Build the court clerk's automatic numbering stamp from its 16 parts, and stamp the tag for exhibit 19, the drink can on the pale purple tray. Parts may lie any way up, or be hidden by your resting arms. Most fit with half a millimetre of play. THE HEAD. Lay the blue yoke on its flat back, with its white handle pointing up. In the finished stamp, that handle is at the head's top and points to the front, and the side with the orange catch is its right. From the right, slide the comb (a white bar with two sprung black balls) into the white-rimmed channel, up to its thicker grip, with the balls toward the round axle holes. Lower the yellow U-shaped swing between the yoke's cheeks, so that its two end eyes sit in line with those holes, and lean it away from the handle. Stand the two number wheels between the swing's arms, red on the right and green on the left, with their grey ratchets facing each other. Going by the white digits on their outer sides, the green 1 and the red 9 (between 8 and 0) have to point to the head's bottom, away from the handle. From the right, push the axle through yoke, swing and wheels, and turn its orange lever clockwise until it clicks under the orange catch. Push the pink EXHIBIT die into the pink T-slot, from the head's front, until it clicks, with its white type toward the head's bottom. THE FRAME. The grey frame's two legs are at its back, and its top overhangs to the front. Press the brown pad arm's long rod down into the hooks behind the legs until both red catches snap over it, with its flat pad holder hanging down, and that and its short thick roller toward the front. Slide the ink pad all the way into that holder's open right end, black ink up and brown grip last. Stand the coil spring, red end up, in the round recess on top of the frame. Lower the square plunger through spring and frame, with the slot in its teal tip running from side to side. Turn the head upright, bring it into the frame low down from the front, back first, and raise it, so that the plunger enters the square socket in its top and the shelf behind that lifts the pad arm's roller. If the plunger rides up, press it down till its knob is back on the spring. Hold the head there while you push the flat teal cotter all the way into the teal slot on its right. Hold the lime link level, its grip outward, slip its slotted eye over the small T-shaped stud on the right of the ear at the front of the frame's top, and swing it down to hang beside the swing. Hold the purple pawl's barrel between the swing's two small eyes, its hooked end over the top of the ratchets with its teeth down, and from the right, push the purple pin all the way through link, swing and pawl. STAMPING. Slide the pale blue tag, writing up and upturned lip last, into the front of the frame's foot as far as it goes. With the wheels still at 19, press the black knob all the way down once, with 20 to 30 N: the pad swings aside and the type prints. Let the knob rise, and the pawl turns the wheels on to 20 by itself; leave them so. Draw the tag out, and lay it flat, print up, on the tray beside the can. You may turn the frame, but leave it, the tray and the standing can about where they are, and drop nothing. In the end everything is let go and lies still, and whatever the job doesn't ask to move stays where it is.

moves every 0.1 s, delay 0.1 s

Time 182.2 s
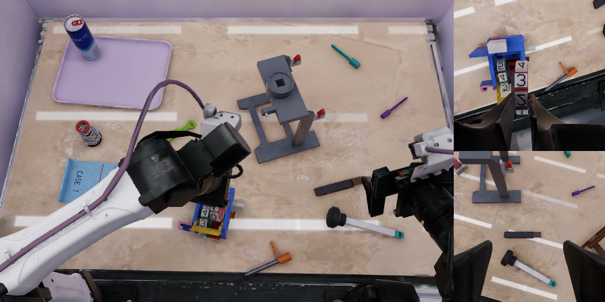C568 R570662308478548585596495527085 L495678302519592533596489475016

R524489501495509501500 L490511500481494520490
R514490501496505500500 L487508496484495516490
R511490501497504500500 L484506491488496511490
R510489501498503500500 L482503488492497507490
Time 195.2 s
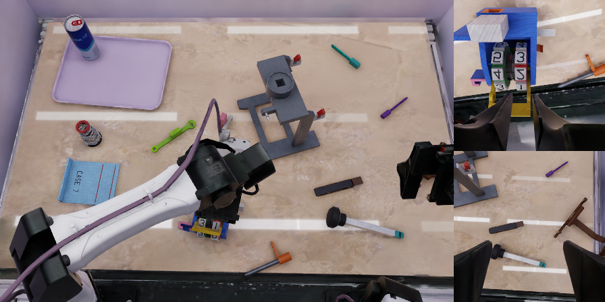C568 R584657309495556582600500506085 L495695295502598520598502480022

L498494500
hold
L500503502
L501504502
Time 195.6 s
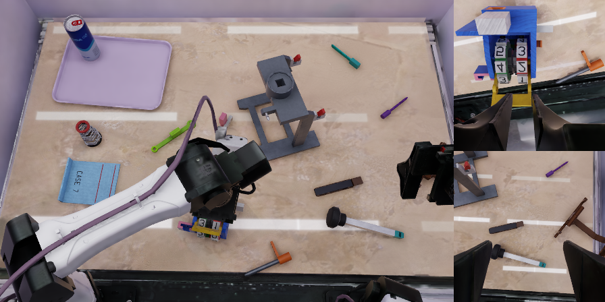C568 R584657309495556582600500506085 L494692294503598520598501480022

L501504501
L501504501
L501503501
L501503501
L502503501
L502503501
L501503501
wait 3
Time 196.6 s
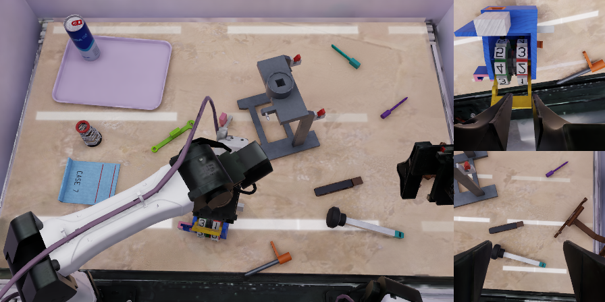C568 R584657309495556582600500506085 L494693295503598520598501480022

R500502499 L487496506505500500500
R500505498 L473493511509500500500
R499507497499500501500 L459490516514500501500
R499509498 L461489514513499501500
R496514496497496501500 L461485513514499500500
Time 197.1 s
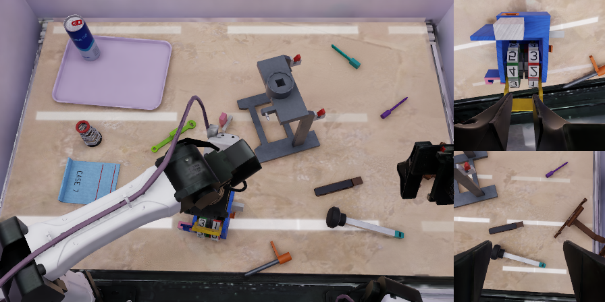C568 R584657310495556582600500506085 L486691298503596527598502481022

R493517494496493501500 L461485511513500501500
R490518493496491500500 L454487510513499502500
R488519491496489500500 L451483510514499501500
R487521489495487500500 L451481510515499500500
